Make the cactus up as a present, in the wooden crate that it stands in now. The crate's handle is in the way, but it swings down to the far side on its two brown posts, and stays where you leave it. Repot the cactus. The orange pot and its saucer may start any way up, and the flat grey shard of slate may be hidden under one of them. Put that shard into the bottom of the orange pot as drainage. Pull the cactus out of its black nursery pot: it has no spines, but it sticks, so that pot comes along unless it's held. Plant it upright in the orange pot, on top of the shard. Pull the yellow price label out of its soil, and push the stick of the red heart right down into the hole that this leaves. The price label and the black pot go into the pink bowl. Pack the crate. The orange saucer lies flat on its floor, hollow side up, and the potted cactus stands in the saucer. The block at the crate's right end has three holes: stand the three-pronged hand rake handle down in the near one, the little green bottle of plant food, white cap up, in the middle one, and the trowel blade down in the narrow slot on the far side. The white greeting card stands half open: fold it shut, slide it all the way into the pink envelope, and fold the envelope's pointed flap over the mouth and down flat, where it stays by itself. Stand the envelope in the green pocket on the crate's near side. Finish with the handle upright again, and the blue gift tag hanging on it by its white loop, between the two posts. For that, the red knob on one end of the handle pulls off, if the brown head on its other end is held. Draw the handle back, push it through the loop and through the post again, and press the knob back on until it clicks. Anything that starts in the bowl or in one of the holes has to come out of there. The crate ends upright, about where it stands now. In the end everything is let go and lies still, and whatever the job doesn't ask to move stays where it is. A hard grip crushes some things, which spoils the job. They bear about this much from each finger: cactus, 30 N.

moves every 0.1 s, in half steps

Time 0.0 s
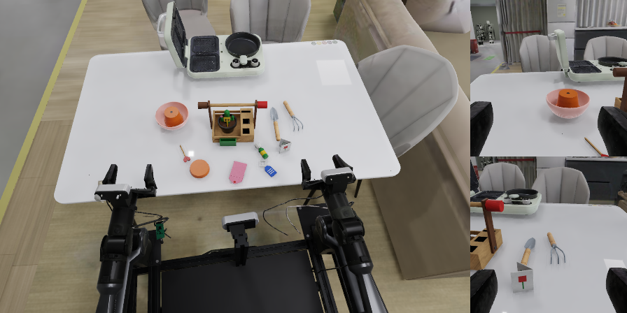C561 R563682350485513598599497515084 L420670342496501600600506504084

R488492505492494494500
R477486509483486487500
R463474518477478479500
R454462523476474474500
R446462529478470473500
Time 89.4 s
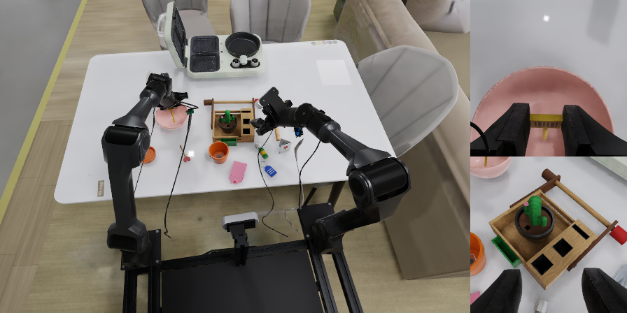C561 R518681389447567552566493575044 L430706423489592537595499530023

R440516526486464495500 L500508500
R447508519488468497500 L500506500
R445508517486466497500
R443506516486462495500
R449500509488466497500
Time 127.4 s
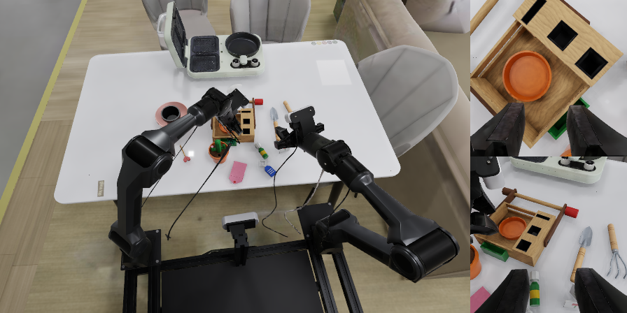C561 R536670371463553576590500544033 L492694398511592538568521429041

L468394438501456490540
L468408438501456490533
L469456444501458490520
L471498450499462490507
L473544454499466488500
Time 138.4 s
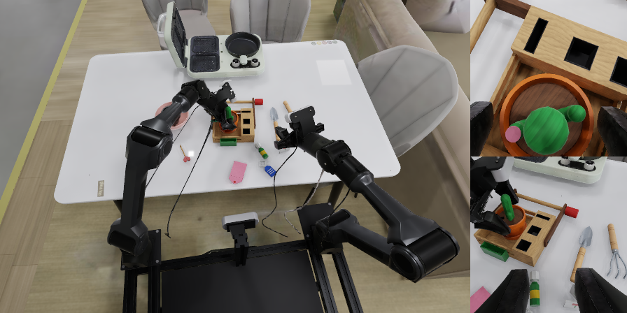C561 R536670371463553576590500544033 L494707413545587520537503407083

L494518498
L496514498
L488496495
L482476493
L471452486
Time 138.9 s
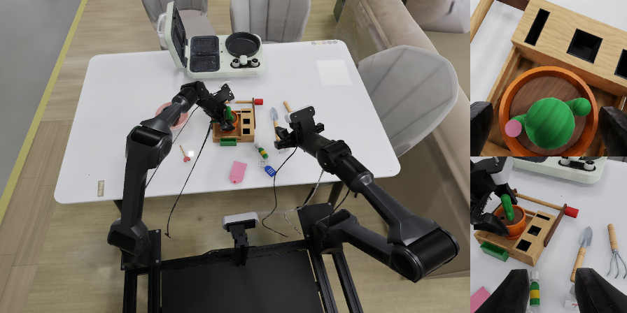C561 R536670371463553576590500544033 L492708413545587520538502407083

L463430480
L458430469501508508500
L456442463503516512500
L459472457505526520500
L461498455504534526500
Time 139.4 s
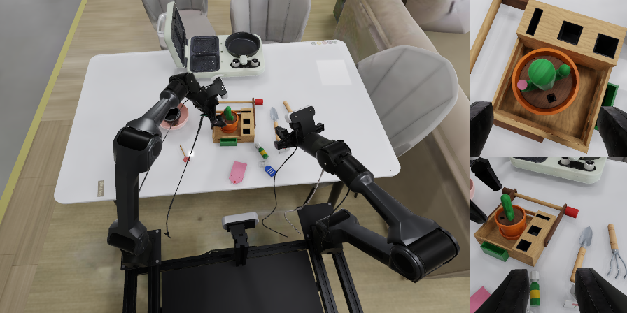C561 R536670371463553576590500544033 L485697408541589520530508405083

L463512454506538530500
L465518452506540530500
L467518452508540531465
L469518452508542531465
L471518452508542531480
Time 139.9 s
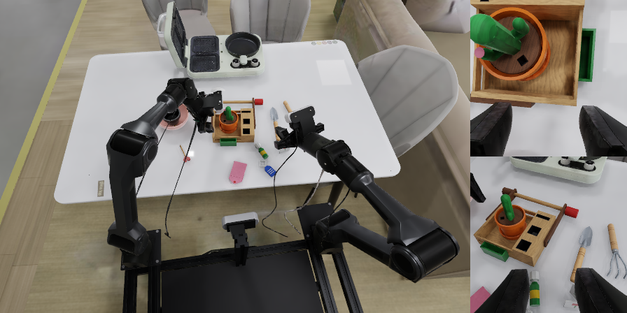C561 R536670371463553576590500544033 L478700399529594516501516401051

L469518456508540531500
L469518458510540531500
L468520460510540533500
L466522462510542533500
L466522462510542533500
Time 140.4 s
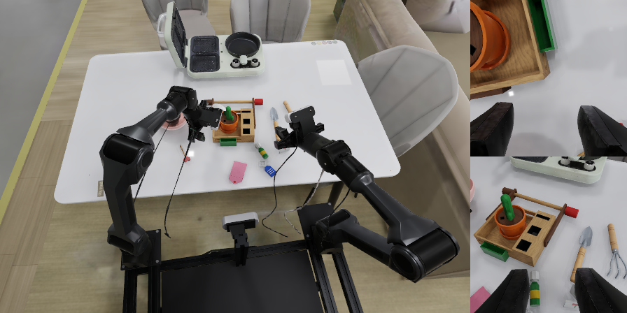C561 R536670371463553576590500544033 L473703391517597516475520405049

L464522462510542533500
L464524462510540533500
L464524462510540535500
L462526464508540535500
L462526464508542535500
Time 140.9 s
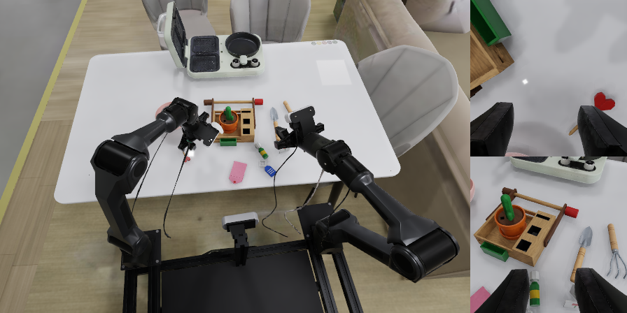C561 R536670371463553576590500544033 L467706381503598521445519419049

L460526463510542537500
L460526463510544537500
L460526467510542537500
L469522480506530528500
L473520482504526526500
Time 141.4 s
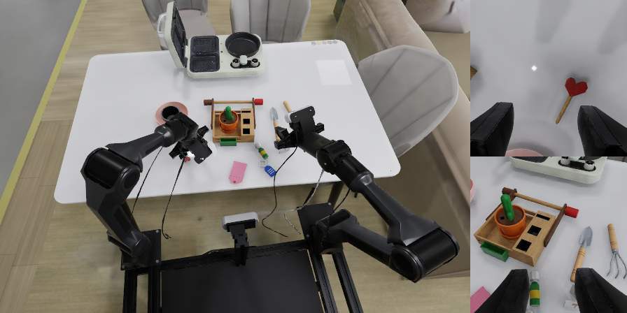C561 R536670371463553576590500544033 L461709374494596528425514435049

L473520482504526524500
L473520482502526526500
L475520484502524524500
L477520487503522522500
L477520489503520522500
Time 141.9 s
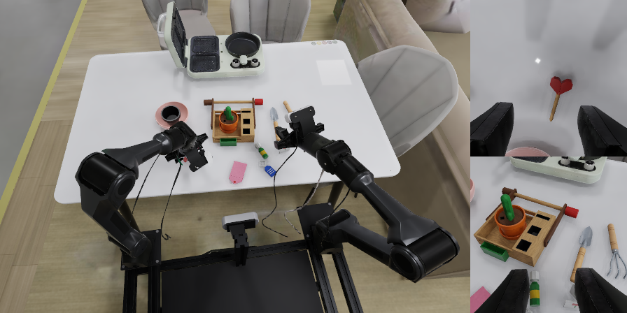C561 R536670371463553576590500544033 L458710370490594533416510446049

L477520489503520522500
L477518489501520522500
L480516493501514520500
L484516497499510518500
L486516499497508514500
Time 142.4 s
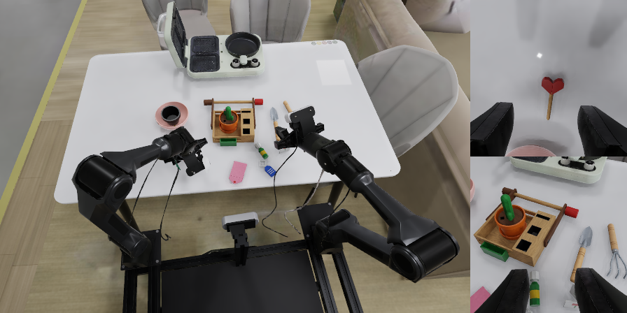C561 R536670371463553576590500544033 L456711368488593536412507453049

L486516499497506514500
L486516499497506514500
L486516499497506514500
L486514497497504512500
L488512495495502510500
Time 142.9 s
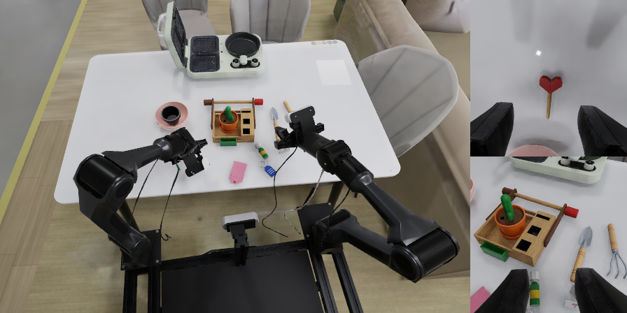C561 R536670371463553576590500544033 L456712369486592536411504455049

L492510496498500506500
L496506498
hold
hold
hold
L496518508498500500490
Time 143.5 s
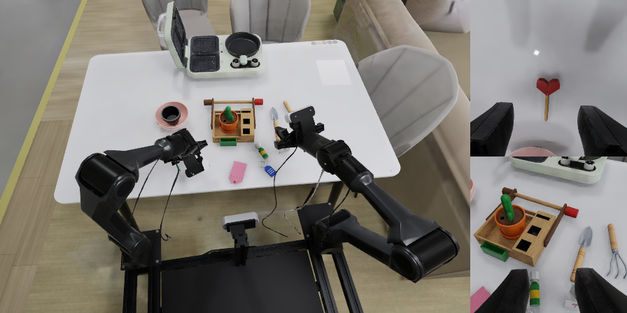C561 R536670371463553576590500544033 L455713368485592536411503455049

L493534514498500500490
L493534516
L493530518
L495526518
L495524516
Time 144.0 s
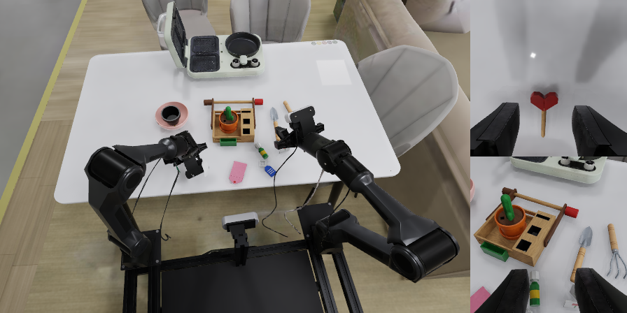C561 R536670371463553576590500544033 L454720370483593534410500456040

L495520514
L495516514
L495514512
L497514512
L497514510
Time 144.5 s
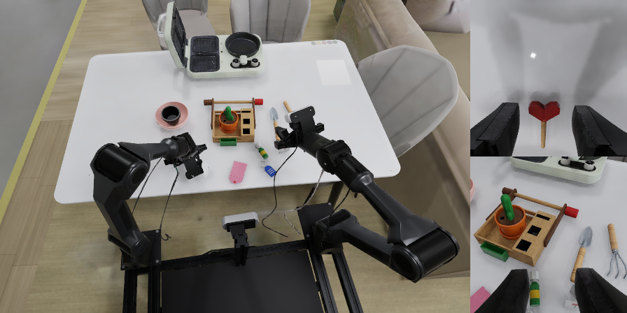C561 R536670371463553576590500544033 L453724371483592534410500456040

L497512510
L497506508
L496506504
L496506502
L496506502
L496506500
L496506500
L496506500
L496506500
L496506500
L496506500
L496506500
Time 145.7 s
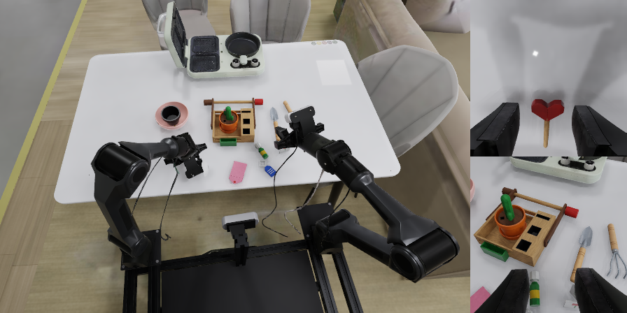C561 R536670371463553576590500544033 L453724373484592536410502456040

L498504498
L498504498
R479520513496492498500 L498506498500500500476
R458538525490484493500 L498506498500500500476
R456536527490482493500 L502504498500500500488
R452540533490482493500 L502504496498500498494
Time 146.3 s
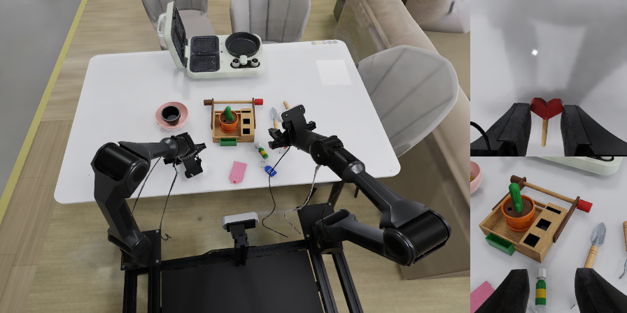C561 R531675373460558570587499550033 L452724373484592536410501456022

R448542535490480493500 L502504496498500498494
R443548539490480493500 L502504496500500500494
R456534527492484496500 L502504496500500500504
R456534527492484496500 L502504496
R452534527490482493500 L502504496
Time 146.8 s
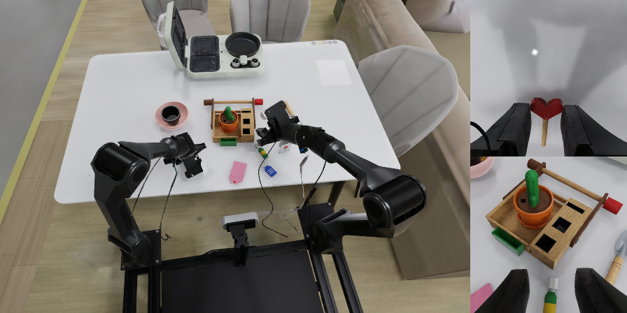C561 R521685381454566560578498562033 L452724373484592536411502455022

R448538525490480493500 L502504496
R455534519490482495500 L502504496
R461528510490484497500 L502504496
R466520502490486499500 L502504496
R470514496490488501500 L502504496
